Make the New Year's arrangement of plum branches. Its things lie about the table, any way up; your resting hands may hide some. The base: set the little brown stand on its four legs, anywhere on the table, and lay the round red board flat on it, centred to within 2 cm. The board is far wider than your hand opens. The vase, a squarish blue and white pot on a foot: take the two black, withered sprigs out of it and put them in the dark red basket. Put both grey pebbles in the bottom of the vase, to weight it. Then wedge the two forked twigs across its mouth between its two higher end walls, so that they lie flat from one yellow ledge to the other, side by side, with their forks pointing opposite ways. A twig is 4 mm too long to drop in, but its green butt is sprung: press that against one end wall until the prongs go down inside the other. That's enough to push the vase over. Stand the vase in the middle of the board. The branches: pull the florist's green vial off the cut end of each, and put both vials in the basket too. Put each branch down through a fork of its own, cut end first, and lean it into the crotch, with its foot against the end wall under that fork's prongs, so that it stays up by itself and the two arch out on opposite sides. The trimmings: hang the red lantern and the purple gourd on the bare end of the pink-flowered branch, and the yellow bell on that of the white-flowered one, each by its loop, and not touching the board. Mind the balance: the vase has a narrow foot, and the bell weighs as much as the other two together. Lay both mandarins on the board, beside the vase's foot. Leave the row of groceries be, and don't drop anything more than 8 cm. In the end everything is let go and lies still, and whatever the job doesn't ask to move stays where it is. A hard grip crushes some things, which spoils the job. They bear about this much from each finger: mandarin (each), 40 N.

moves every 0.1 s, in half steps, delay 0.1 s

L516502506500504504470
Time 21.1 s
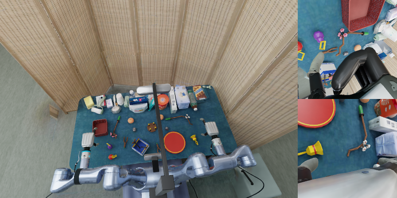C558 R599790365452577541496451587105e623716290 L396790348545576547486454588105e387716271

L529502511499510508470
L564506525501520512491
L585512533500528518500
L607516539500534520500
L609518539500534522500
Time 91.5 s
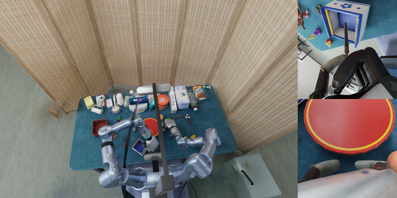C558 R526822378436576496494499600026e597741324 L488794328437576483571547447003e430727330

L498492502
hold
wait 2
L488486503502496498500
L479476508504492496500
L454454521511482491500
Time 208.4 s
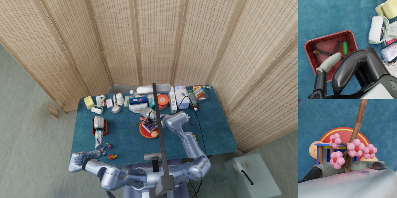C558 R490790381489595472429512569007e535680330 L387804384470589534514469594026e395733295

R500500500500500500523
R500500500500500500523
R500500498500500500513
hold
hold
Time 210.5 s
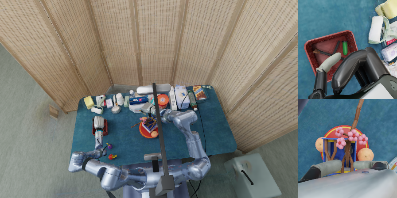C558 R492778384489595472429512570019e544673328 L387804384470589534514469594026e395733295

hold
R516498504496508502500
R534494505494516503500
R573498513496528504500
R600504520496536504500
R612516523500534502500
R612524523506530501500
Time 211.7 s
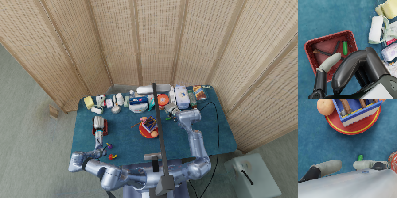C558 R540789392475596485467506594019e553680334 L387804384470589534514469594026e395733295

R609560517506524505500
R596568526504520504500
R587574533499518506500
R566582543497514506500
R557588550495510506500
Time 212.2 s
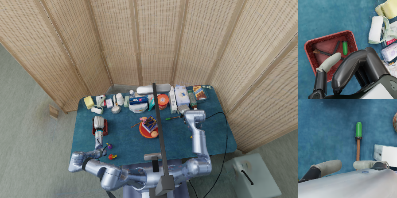C558 R564806401468595493485503599019e564697342 L387804384470589534514469594026e395733295

R533568535493504505500
R522546520
R507522511
R502508500
R500502498
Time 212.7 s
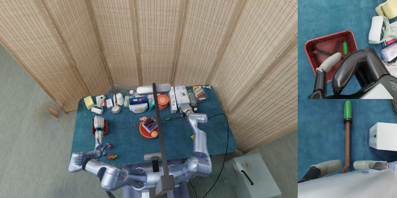C558 R568816407466594491487505599019e570709343 L387804384470589534514469594026e395733295

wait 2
R500506500
R500512500
R502526498
R502534498
R502538496
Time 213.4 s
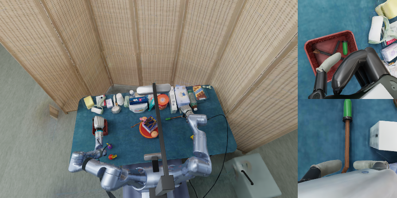C558 R568821407466594491487505599019e570713343 L387804384470589534514469594026e395733295

R502538498502500498500
R502530498
R500518500
R502506502
hold
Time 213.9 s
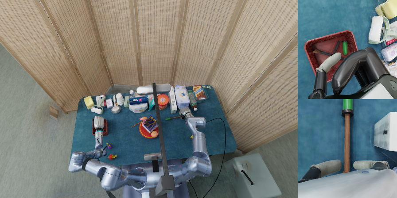C558 R568827407467594491486504599019e570719343 L387804384470589534514469594026e395733295

R502500500500502500477
R502500500500502500477
hold
hold
hold
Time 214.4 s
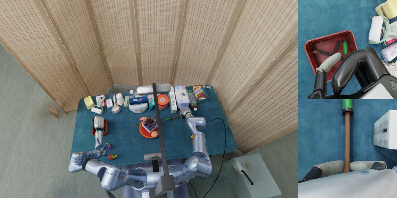C558 R569827407467594492487504599008e570718343 L387804384470589534514469594026e395733295

R500490500
R500478500
R502454504
R500436504
R499444506
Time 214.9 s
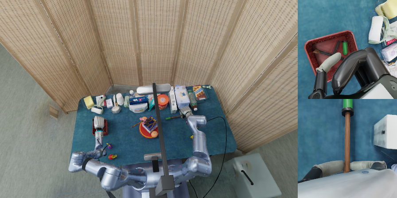C558 R569819406466594491488505599008e570713343 L387804384470589534514469594026e395733295

R500460504
R500482500
R502492502
hold
R502498502
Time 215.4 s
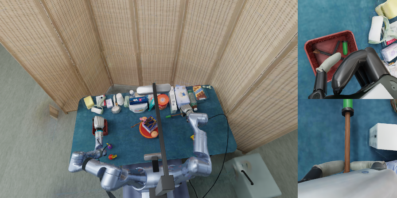C558 R569815406466594492487504599008e571705343 L387804384470589534514469594026e395733295

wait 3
R497482494504498502496
R491466487508496505496
R480430476515492508496
R469402465521488512496
R462390462523486512496
R460392460521484510496
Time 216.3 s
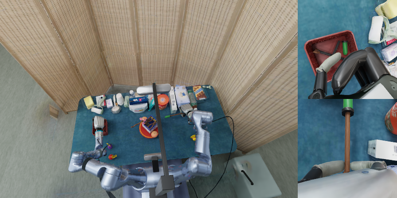C558 R563796399460592501479490597008e575695339 L387804384470589534514469594026e395733295

R450394461521480510496
R443394462523480510496
R431400463521476508496
R425406466520474506496
R415414469518472506496
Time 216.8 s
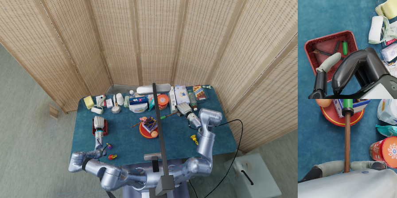C558 R547771388453588508461471587008e578681333 L387804384470589534514469594026e395733295

R408420471518470504496
R400430472518466504496
R392436473516464504496
R390448477516464504496
R388456479516464504496
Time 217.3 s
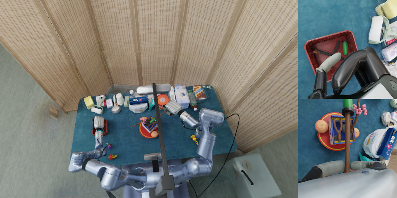C558 R521753381448585506439458567008e573673329 L387804384470589534514469594027e395733295

R385468480518464502496
R379472480520464502496
R375484481522464502496
R375492481524464500496
R377508482526464497496e451540529
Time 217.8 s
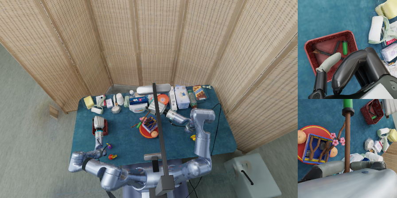C558 R491747377446584506422447535008e563677333 L387804384470589534514469594027e395733295

R377520484529464495496e447548529
R387546487529466487496
R395562489534466481496
R414582493533470475496
R428594497531472471496
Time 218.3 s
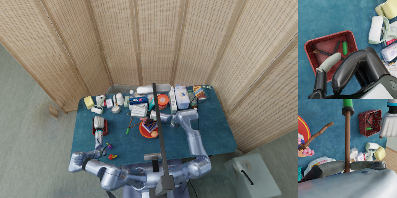C558 R463759375454587517411455494008e547689338 L387804384470589534514469594027e395733295

R446604501527476467496
R457606504526478464496
R474582503517484474496
R486556503510490483496
R494528503505496490496 L513492489498506504500
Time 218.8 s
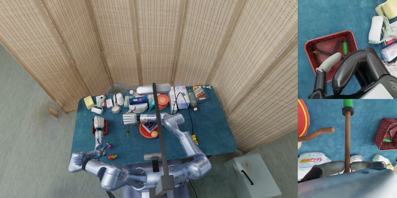C558 R453780376473592527406481472008e534700337 L387804384470589534514469594027e394731294

R498510500 L526486479495512508500
L555474455492522515500
L578466440492530523500
L595468431493538525500
L600474430497540528500
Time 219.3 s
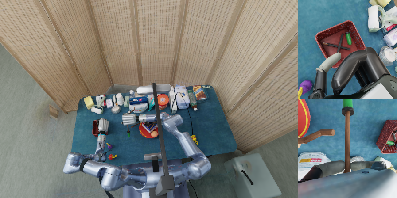C558 R453782376474593528406483472008e533702337 L403796373462585537541479589027e391726291

L599482432501542528500e490500463
L603488434503544526500e492506461
L599494436505544529500
L601498440507544527500
L604506448509546529500
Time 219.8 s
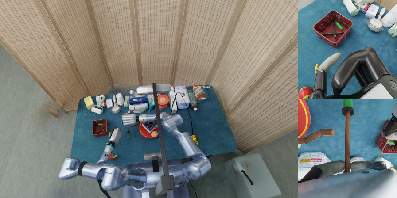C558 R453782376474593528406483472008e533702337 L429792357459570559577492563027e390726286

L607510454511548533500
L605524470510548537500e509524509
L600534486510546537500e512526517
L570532501509532527500
L546524507506520517500
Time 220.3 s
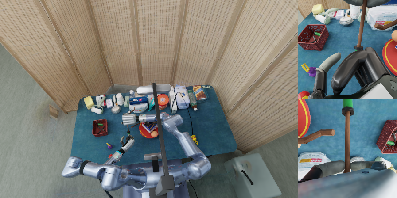C558 R453782376474593528406483472008e533702337 L454797351468551580595515529027e392730288

L522512504503510508500
L508504501
hold
hold
L502504504
L501504508
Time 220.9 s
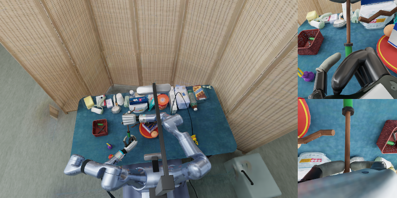C558 R453782376474593528406483472008e533702337 L456798352469549582595518525027e393732291

L496508518500498500500
L494510521498496500500
L496508516
L499504512
L499506512500498502500
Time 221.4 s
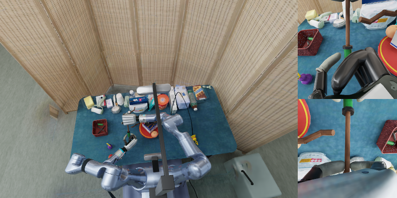C558 R453782376474593528406483472008e533702337 L455800355468550581595518526027e394733292

L497506514
L499506514498498500500
L497506512
L499504510
L499504506
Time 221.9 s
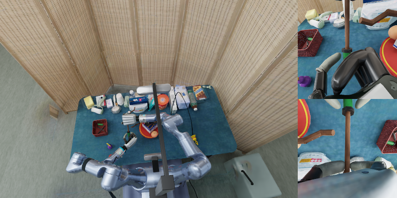C558 R453782376474593528406483472008e533702337 L455801358467550580594519528027e394733294

hold
L500500502500498500470
L500500500500498500470
L502500500498500498488
L502500500498500500488
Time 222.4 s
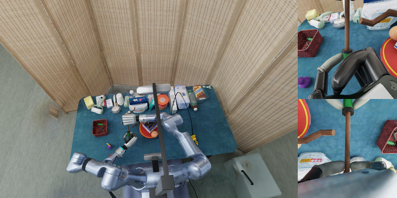C558 R453782376475593528406483472008e533702337 L455802359466551579594518528015e395733294

L500500500502500502488
hold
hold
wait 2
R500498502 L500502498
R500496504 L500504496
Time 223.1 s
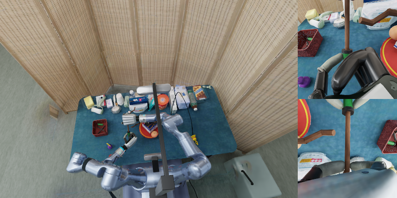C558 R453782377475593528406483472008e533701337 L455802359466550580594519529015e395734294

R499490508 L501510492
R499486512 L501514488
R497486512 L501514488
R499488510 L501510490
R499488510 L501510490
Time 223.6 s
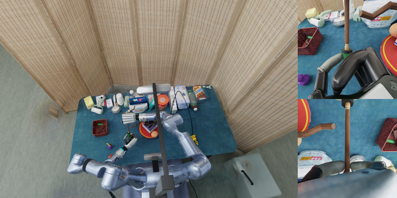C558 R453780378475593527406482472008e533701337 L455804357466550580594519529015e395736293

R499488512 L499512490
R501492508 L499510492
R501494506 L499508494
R502498504 L498506496
hold
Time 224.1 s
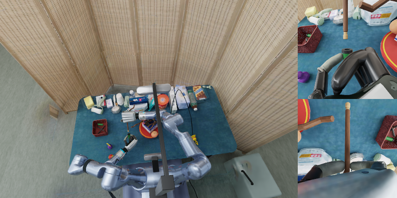C558 R453778380474593528406482472008e533700337 L455806355466550580594519528015e395737291

hold
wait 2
R506484499502504504496 L484502496497494494490
R509468495501508508496 L468504495493486489490
R519432488500514518496 L432508499492472479490
R530406483502518524496 L403510504491460469490
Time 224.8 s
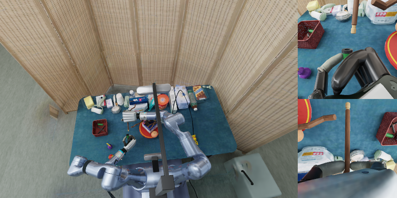C558 R456771379471590532405478476008e537694336 L448807354463557573592511538015e395738288

R550406485498518522496 L387508523495454465490
R568416487498514518496 L386504539498452460490e500518458
R591436493501510510496 L388498551502454462490e501516468
R605452496502508504496 L390496557502454464490
R613476497508506501496 L395494560500456464490
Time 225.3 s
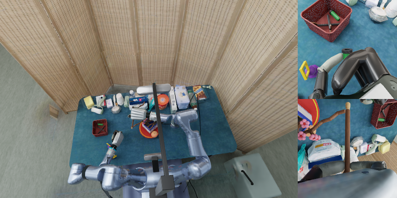C558 R475753376464586536407466486008e551682335 L420809363461575554567483572015e394741281

R615492497516504498496e578490500 L399490562498456464490
R608522501522506498496e571526517 L403490567497458466490
R598538508528508503496 L405488567497458468490e499494508
R581564512529508509496 L411498561497462474490e503504510
R568576521531508513496 L420504556498466478490
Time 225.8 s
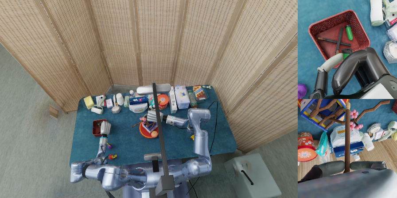C558 R501758378466573559406470483008e566688338 L395809379469588537526471592015e395742284

R545564515519506512496 L450528539499478488490
R525540509511504509496 L478546524502490496490
R510516505507502507496 L493560507
R502506500 L498560502
L498544500
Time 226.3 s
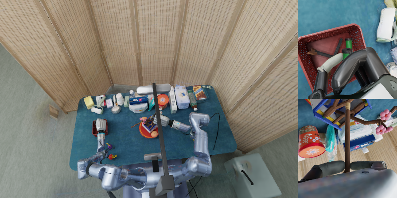C558 R508768381464564567408466482008e572708343 L388820384471589534515469594015e400749288

L500528500
L500510502
hold
L500500502500500500520
L500500502500500500520
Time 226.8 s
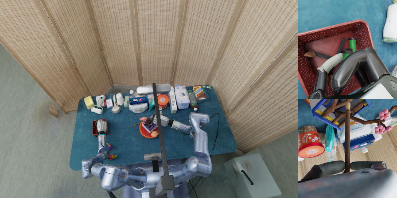C558 R508768381463564567408466482008e572708343 L387823384470589534515469594016e404753289

L500500500500500500512
hold
hold
hold
hold
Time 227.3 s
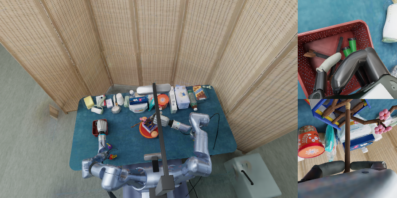C558 R508768381463564568408466482008e572708343 L387823384470589534515469594026e403752289

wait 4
R498504500 L500486500
R496510498 L500472500
R494522495 L498448502
R492530495 L498432502
R494524495 L500444502
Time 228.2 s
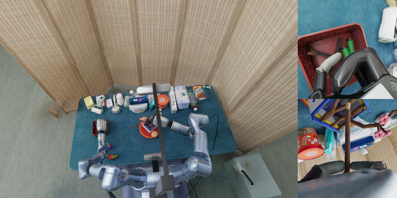C558 R506772379463564567408465482008e572712343 L387815384469589533515470594026e399747288

R496528498496502500496 L500460502
R496536498 L500468500
R496544496496500504496 L498478502
R496544498495500506496 L500492502e497498490
R498528498 Le499502490
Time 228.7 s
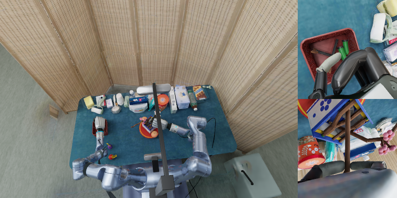C558 R505781378462565566409463483008e571720342 L387808384470589534515469594026e395741286

R498520498498500502496
R498522500498500502496
R500522500496500502496
R500518500
R500510502
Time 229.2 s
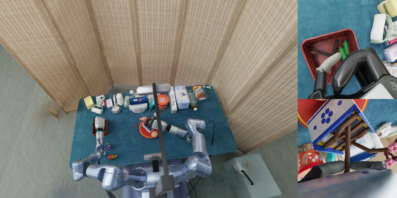C558 R505785378460566564409461484008e571726341 L387808384470589534515469594026e395742285

R502510502498502504496
R504512504495502506496
R502516502495500506496
R502508502
R502506502
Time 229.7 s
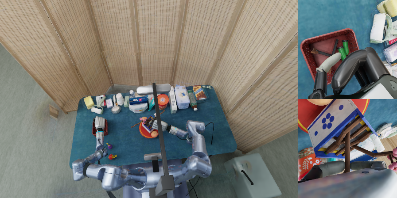C558 R505788378458566562411458485008e572730340 L387808384470589534515469594026e395742285

R502504502498500502496
hold
hold
hold
hold
R500500500500500500522 L505490488496502496529
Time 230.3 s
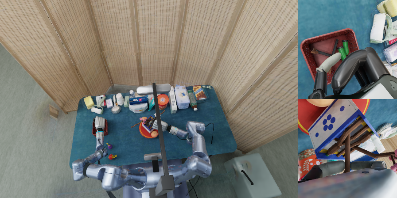C558 R505789379458566562411457486008e572731340 L387808384470589534515469594026e394739284

R500500500500500500522 L510478477495504491529
R500500500500500500513 L517450451489504485514
R500500500500500500505 L527432428484506478500
L536424417481508468500
L537428409476506461500
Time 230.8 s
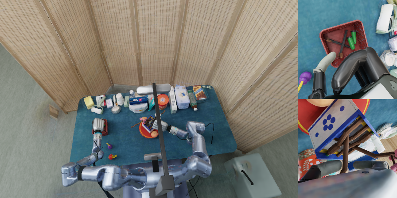C558 R505789379458566562411457486019e573730340 L394797370490597524514477596051e389721274

R505490490 L535436407470504459500
R512480483 L535444407466502454500e525358430
R519468472 L530458404465502452500e537400413
R523462466 L526466406462504454500
R519470472 L514490401458504456500
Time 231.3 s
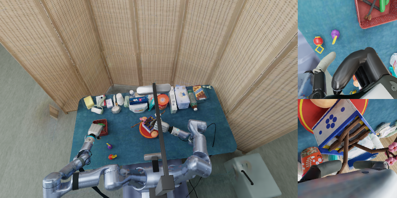C558 R509783373458566562411457486019e574727341 L407784349534594499511497599051e392692262

R514480483 L516506385453502449500e538400564
R505490490 L523540368443506446500e519440574
R500496498 L531566356437510443500e499488572
L527590370442510454500e482532562
L520600400453510469500e471562553
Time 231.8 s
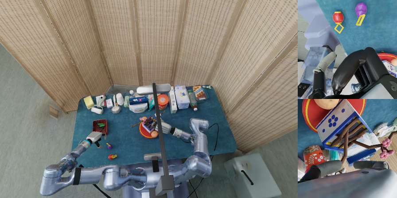C558 R510781371458566562411456486019e576724341 L414793328566569469518525595051e394686269

L511578453475506485500
L511552487489502491500
L509544491492502495500
L507540493494502495500
L507538493492502495500
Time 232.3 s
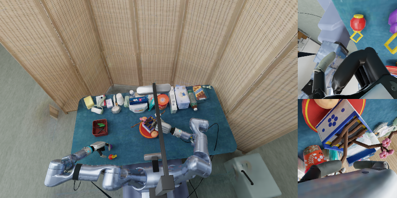C558 R510780371458566562411457486019e576723341 L417808320570558458524536590051e389698277

L507538493492502495500
L507536495494502495500
L507536495494502497500
L504526496
L502518496496500498500
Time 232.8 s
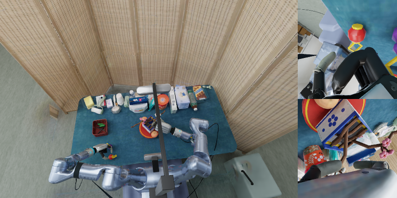C558 R510780371458566562411457486019e576723341 L419816319571553454527539588051e388706280

L498510498
hold
hold
hold
L498504502
L500510502
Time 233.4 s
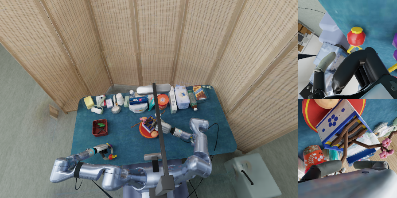C558 R510780371458566562411457486019e576723341 L418818319572552454527540587051e388709281

L500522500
L500534500
L498538500
L498536498
L498526498
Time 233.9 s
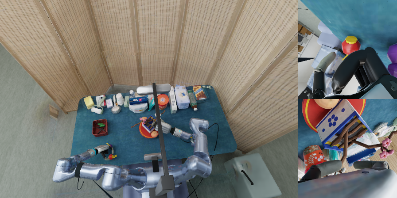C558 R510780371458566562411457486020e576723341 L419825319572552454527540587051e388714281

L500518500
L500508500
hold
L498502500500502500485
L498504500500502500485
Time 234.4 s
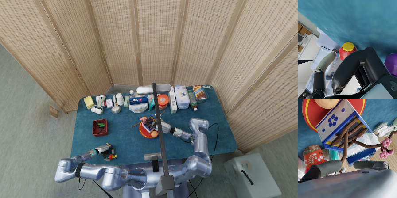C558 R510780371458566562411457486020e576723341 L419828319572552453528540587049e388717282

L500504500500500500492
L500504500
L498502500500500500462
L498502500500500502462
L498500500500500502465
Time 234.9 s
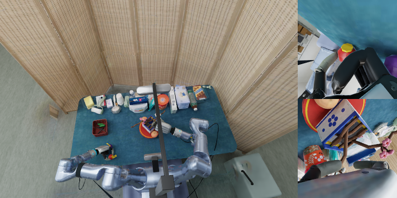C558 R510780371458566562411457486020e576723341 L419828319572552453528540587039e388718282

L498500500500500500465
L498500500500500500465
L500492498
L500482498
L500464500
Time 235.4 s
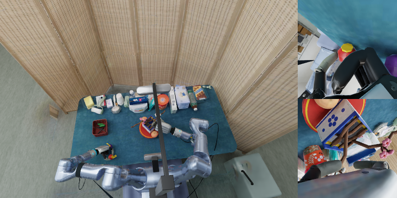C558 R510780371458566562411457486020e576723341 L419827318571552453528540587039e388716282

L500450502
L500456504
L500468504
L502484504
L502492504
